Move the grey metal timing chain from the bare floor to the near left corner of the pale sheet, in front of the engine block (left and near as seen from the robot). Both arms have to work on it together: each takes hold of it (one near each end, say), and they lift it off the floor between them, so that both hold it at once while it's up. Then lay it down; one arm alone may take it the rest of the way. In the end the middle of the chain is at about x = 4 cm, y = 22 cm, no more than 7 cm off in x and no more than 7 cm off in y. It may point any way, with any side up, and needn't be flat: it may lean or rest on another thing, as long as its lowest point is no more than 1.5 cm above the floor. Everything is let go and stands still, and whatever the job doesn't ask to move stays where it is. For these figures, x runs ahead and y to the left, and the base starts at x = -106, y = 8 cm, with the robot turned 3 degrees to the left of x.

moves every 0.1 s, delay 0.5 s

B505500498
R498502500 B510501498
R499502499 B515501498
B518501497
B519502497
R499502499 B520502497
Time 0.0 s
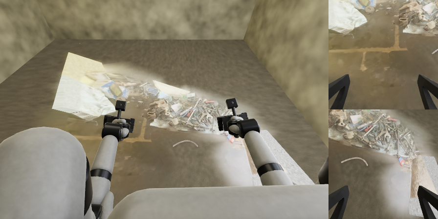C545 R580655391509567574598481506089e574600275 L443654386486565575598521501090e456601270

B520503497
B520503498
B520503498
B520502497
B520502497
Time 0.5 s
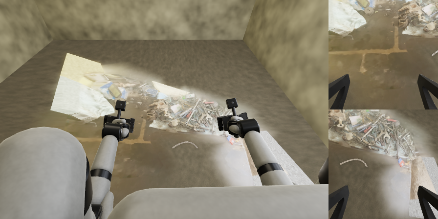C545 R580655391509567574598481506089e574600274 L443654386486565575598521501090e456601269

B520502497
B520503497
B519503498
B519503498
B519503497
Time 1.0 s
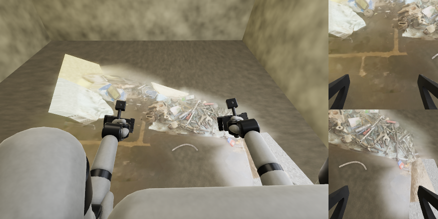C545 R580655391509567574598481506089e574600274 L443654386486565575598521501090e456601269

B520503497
B520502497
B520502497
B520502497
B520503497
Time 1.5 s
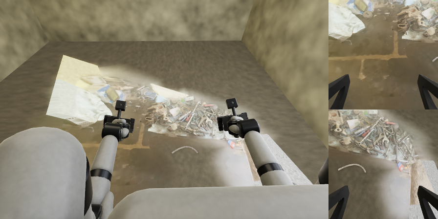C545 R580655391509567574598481506089e574600274 L443654386486565575598521501090e456601269

B520503498
B520503498
B520503497
B519503497
B519503497
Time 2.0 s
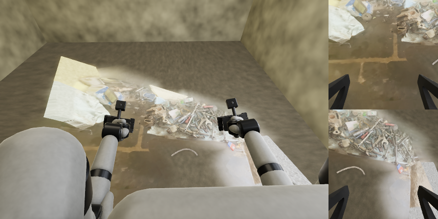C545 R580655391509567574598481506089e574600274 L443654386486565575598521501090e456601269

B519502497
B520502498
B520502498
B520503497
B520503497
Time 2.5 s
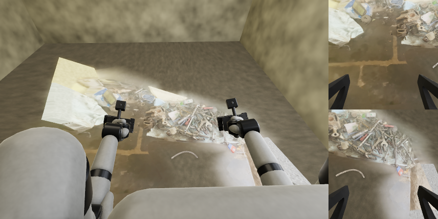C545 R580655391509567574598481506089e574600274 L443654386486565575598521501090e456601269

B520503497
B520503497
B520502497
B520502497
B519502498
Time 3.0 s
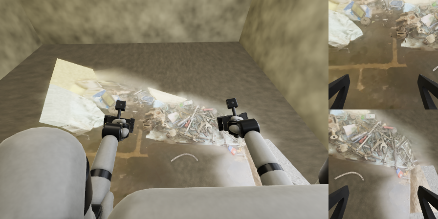C545 R580655391509567574598481506089e574600274 L443654386486565575598521501090e456601269

B519503498
B519503497
B520503497
B520503497
B520502497
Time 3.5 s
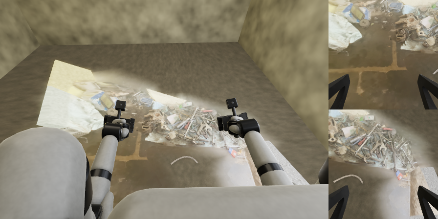C545 R580655391509567574598481506089e574600274 L443654386486565575598521501090e456601269

B520502497
B520502497
B520503498
B520503498
B519503497
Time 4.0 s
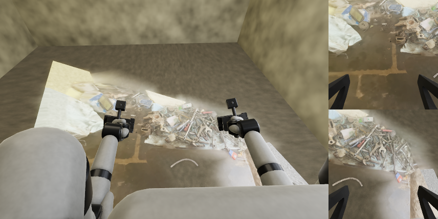C545 R580655391509567574598481506089e574600274 L443654386486565575598521501090e456601269

B519503497
B519502497
B520502497
B520502498
B520502498
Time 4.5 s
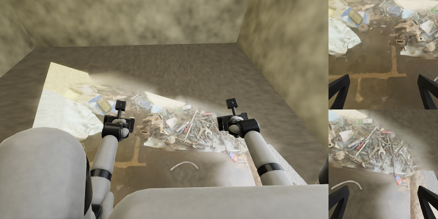C545 R580655391509567574598481506089e574600274 L443654386486565575598521501090e456601269

B520503497
B520503497
B520503497
B520502497
B519502497
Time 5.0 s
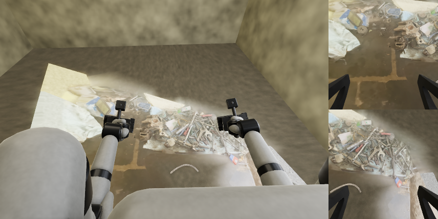C545 R580655391509567574598481506089e574600274 L443654386486565575598521501090e456601269

B519502498
B519502498
B520502497
B520502497
B520502497
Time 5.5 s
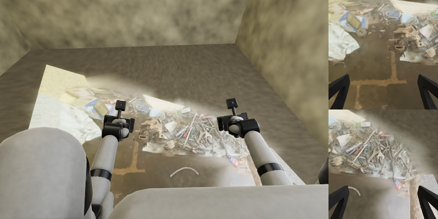C545 R580655391509567574598481506089e574600274 L443654386486565575598521501090e456601269

B520502497
B520502497
B520502497
B519502498
B519502498
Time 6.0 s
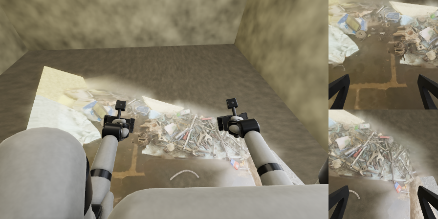C545 R580655391509567574598481506089e574600274 L443654386486565575598521501090e456601269

B519502498
B520502497
B520502497
B520502497
B520502497
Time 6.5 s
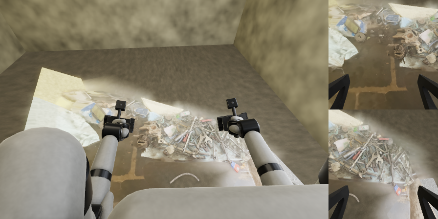C545 R580655391509567574598481506089e574600274 L443654386486565575598521501090e456601269

B520502497
B520501497
B520501498
B519501498
B519501497
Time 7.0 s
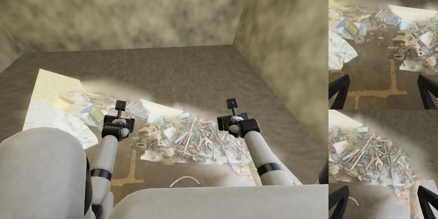C545 R580655391509567574598481506089e574600274 L443654386486565575598521501090e456601269

B519501497
B520501497
B520501497
B520501497
B520501498
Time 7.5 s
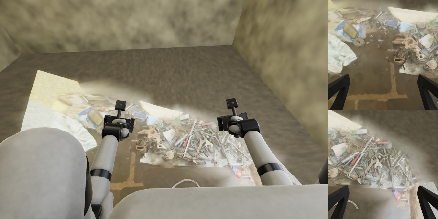C545 R580655391509567574598481506089e574600274 L443654386486565575598521501090e456601269

B520500498
B520500497
B520500497
B520500497
B520501497
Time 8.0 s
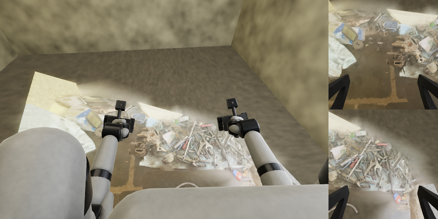C545 R580655391509567574598481506089e574600274 L443654386486565575598521501090e456601269

B520501497
B520501498
B520500498
B520500497
B520500497
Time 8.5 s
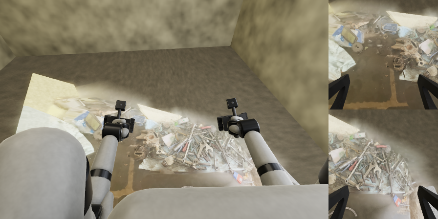C545 R580655391509567574598481506089e574600274 L443654386486565575598521501090e456601269

B520500497
B520501497
B520501498
B520501498
B515500498
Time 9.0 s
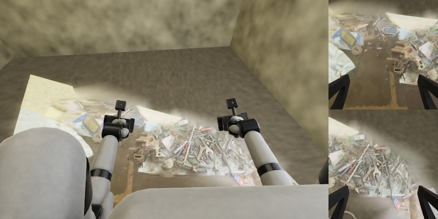C545 R580655391509567574598481506089e574600274 L443654386486565575598521501090e456601269

B510499499
B505499499
hold
hold
hold
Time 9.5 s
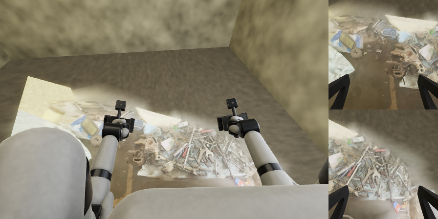C545 R580655391509567574598481506089e574600273 L443654386486565575598521501090e456601268

R500507500e500507500 L500507500e500507500
R500514500e500514500 L500514500e500514500
R500520500e500520500 L500520500e500520500
R500522500e500522500 L500522500e500522500
R500522501e500522500 L500523500e500523500
R500522500e500522500 L500523500e500523500
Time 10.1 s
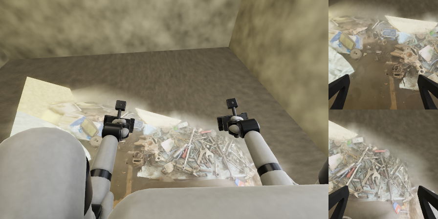C545 R580655391509567574598481506089e574601274 L443654386486565575598521501090e456602269

R500522500e500523500 L500523500e500522500
R500523500e500522500 L500522500e500522500
R500523500e500522500 L500522500e500522500
R500522500e500522500 L500522500e500522500
R500523500e500523500 L500522500e500523500
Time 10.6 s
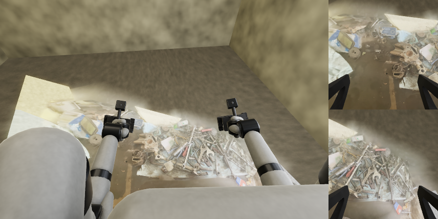C545 R580655391509567574598481506089e574600274 L443654386486565575598521501090e456601269

R500523500e500523500 L500522500e500523500
R500523500e500523500 L500523500e500523500
R500522500e500522500 L500523500e500522500
R500522500e500522500 L500523500e500522500
R500522500e500522500 L500522500e500522500
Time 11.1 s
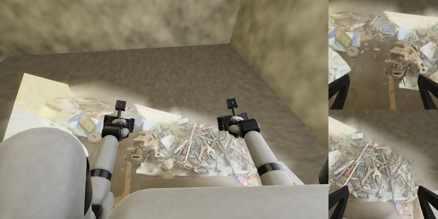C545 R580655391509567574598481506089e574600274 L443654386486565575598521501090e456601269

R500522500e500523500 L500522500e500522500
R500523500e500523500 L500522500e500523500
R500523500e500523500 L500523500e500523500
R500522500e500522500 L500523500e500522500
R500522500e500522500 L500522500e500522500
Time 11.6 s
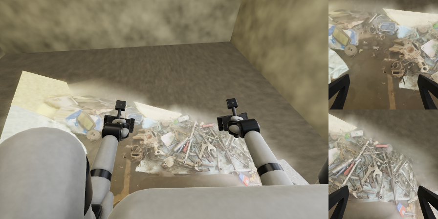C545 R580655391509567574598481506089e574601274 L443654386486565575598521501090e456601269

R500522500e500522500 L500522500e500522500
R500523500e500522500 L499522500e500523500
R500523500e500523500 L499523500e500523500
R500522500e500523500 L500523500e500523500
R500522500e500522500 L500523500e500522500
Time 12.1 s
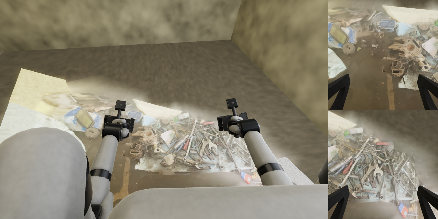C545 R580655391509567574598481506089e574601274 L443654386486565575598521501090e456601269

R500522500e500522500 L500522500e500522500
R500522500e500522500 L500522500e500522500
R500523500e500522500 L500522500e500523500
R500523500e500523500 L500523500e500523500
R500523500e500523500 L500523500e500523500
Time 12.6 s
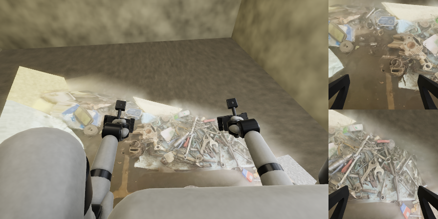C545 R580655391509567574598481506089e574600274 L443654386486565575598521501090e456601269

R500522500e500522500 L500523500e500522500
R500522500e500522500 L500522500e500522500
R500522500e500522500 L500522500e500522500
R500522500e500522500 L500522500e500523500
R500523500e500523500 L500522500e500523500
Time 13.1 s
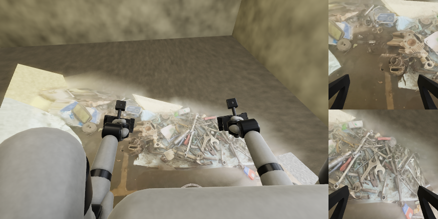C545 R580655391509567574598481506089e574600274 L443654386486565575598521501090e456601269

R500523500e500523500 L500523500e500523500
R500523500e500522500 L500523500e500522500
R500522500e500522500 L500523500e500522500
R500522500e500522500 L500522500e500522500
R500523500e500523500 L500522500e500522500
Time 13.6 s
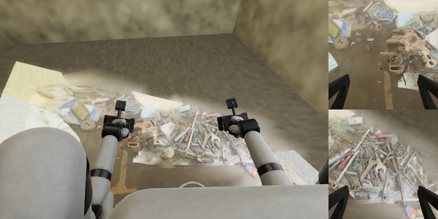C545 R580655391509567574598481506089e574600274 L443654386486565575598521501090e456601269

R500523500e500523500 L500522500e500523500
R500522500e500523500 L500523500e500523500
R500523500e500522500 L500523500e500522500
R500523500e500522500 L500522500e500522500
R500522500e500522500 L500522500e500522500
